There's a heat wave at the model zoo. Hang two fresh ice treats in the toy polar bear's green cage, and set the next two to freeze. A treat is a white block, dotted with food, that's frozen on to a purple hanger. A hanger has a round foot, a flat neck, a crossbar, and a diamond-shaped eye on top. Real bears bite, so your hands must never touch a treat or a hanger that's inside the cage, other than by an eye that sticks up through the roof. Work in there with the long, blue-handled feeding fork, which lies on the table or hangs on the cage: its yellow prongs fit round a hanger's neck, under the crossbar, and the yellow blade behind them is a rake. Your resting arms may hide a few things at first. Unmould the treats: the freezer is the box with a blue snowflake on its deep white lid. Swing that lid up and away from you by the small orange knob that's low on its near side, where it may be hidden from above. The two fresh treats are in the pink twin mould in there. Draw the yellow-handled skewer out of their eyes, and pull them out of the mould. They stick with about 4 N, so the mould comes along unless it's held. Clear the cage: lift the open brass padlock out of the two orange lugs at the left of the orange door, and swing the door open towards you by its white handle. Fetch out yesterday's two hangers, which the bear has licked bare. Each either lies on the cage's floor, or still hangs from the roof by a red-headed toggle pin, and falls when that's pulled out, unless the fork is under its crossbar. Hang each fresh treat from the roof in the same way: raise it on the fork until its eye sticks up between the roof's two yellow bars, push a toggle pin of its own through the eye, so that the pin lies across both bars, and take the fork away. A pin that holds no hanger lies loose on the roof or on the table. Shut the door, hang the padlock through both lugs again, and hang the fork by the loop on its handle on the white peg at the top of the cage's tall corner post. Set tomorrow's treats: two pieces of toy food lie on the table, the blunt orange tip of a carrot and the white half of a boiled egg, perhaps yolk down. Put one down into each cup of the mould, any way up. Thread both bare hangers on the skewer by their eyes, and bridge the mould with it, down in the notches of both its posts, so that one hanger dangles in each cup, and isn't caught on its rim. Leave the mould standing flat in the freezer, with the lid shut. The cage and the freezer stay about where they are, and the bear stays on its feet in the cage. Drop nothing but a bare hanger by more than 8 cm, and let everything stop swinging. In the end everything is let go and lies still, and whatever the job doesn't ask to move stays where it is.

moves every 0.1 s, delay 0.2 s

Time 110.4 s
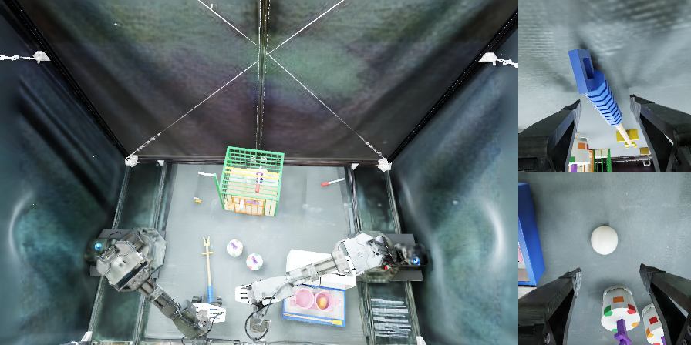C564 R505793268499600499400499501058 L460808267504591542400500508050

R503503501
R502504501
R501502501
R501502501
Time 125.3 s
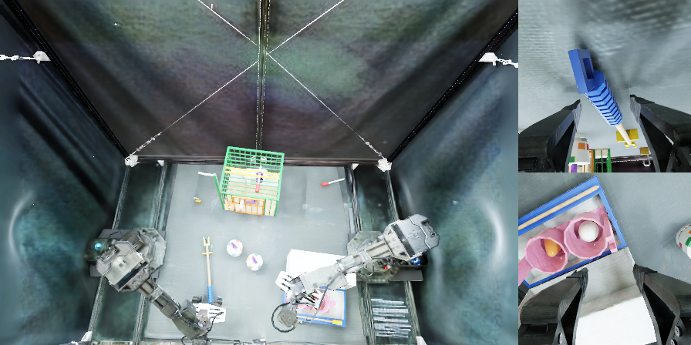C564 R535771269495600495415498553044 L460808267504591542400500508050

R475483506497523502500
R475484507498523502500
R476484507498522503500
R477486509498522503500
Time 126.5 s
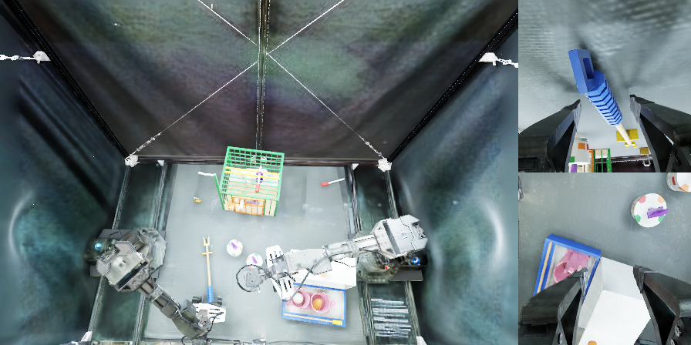C564 R517759279483599497474499597044 L460808267504591542400500508050

R491498508500508503500
R490498508500508503500
R492498506500506502500
R494499503500503501500
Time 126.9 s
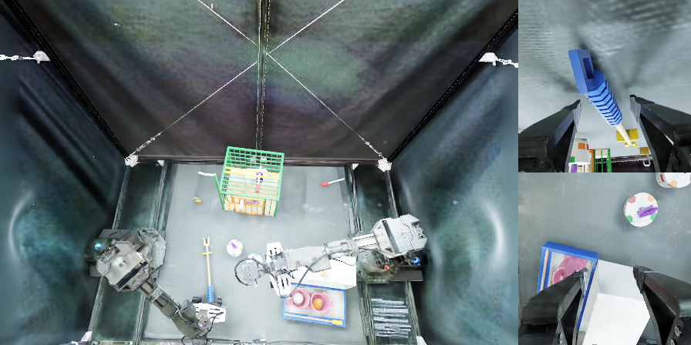C564 R515759282482598499483498599044 L460808267504591542400500508050

R495499501
R495499501
R496499501
R496499501
R497499500
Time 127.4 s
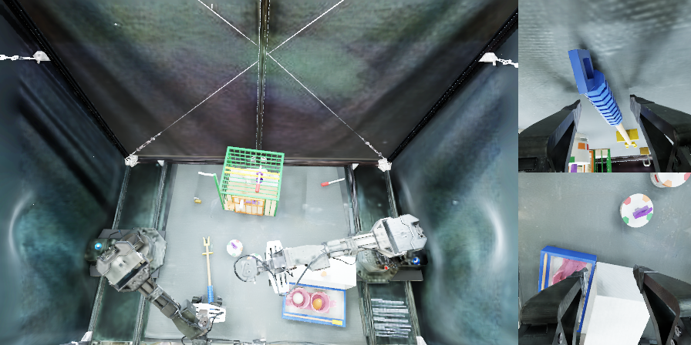C564 R514759283481598499486498599044 L460808267504591542400500508050

R497500500
hold
hold
hold
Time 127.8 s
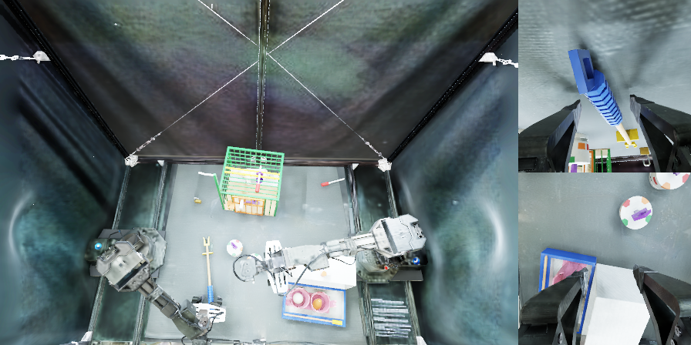C564 R513759283480598499487498599044 L460808267504591542400500508050

hold
R496500509500508502500
R493501519500516503500
R490502526501521503500
R491503529501522503500
R491503528501522503500
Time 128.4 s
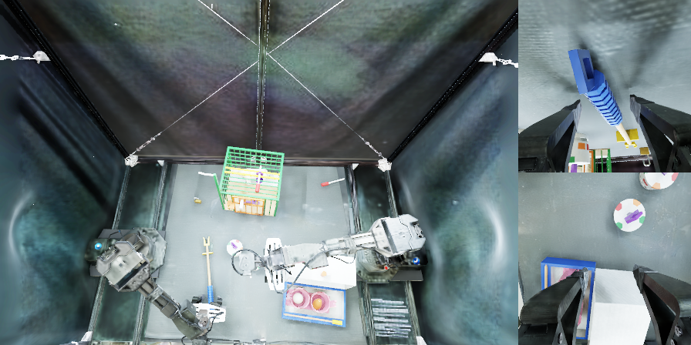C564 R511758286478598502500498600044 L460808267504591542400500508050

R491503528501522503500
R490504528501522503500
R490503528502521503500
R489502527502521503500
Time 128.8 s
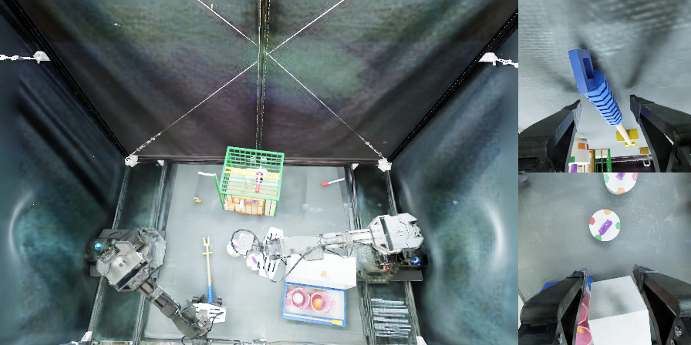C564 R508759296476597509529498596044 L460808267504591542400500508050

R489501528502522503500
R489500529503522503500
R489501529503522503500
R490501529503521503500
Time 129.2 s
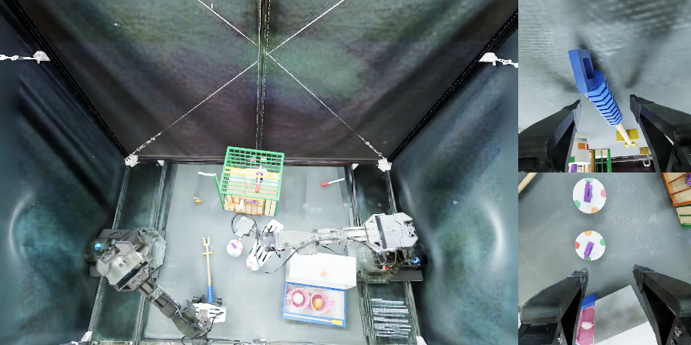C564 R504760306476595518554498584044 L460808267504591542400500508050

R490501529503521502500
R490500529504522502500
R490500529504522502500
R490500529504522501500
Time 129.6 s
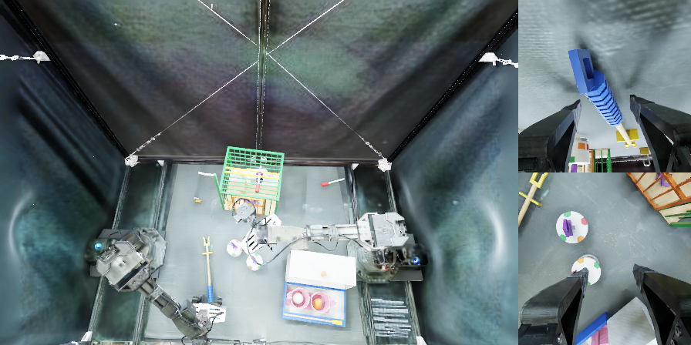C564 R499761315479594526576498565044 L460808267504591542400500508050

R491500529504522501500
R491500529505522501500
R491499530505522501500
R491499530505522500500
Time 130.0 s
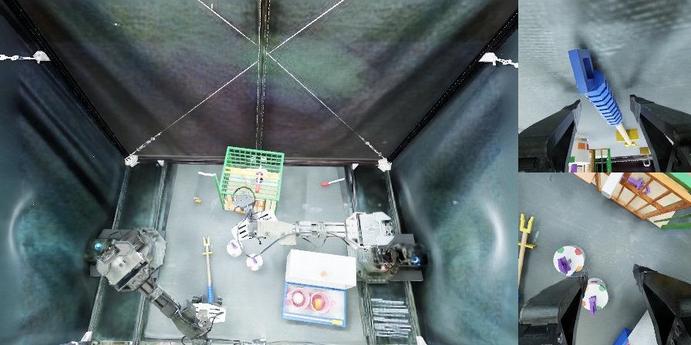C564 R495762325486593535591498541044 L460808267504591542400500508050

R492498530505522500500
R493498528504521500500
R494497524504518500500
R495496520504515500500
